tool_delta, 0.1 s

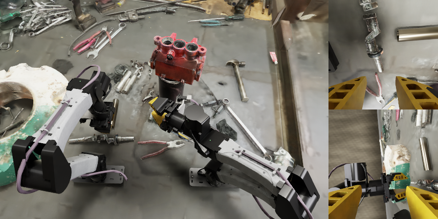R -35 624 375, -80 15 58, 10 99 -11, 57. L -216 721 360, 7 100 2, 10 -2 99, 37. Camera 854, 0 86 51, 100 0 0

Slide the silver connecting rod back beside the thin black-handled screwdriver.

R500500500500500500501 L496525506497514543499
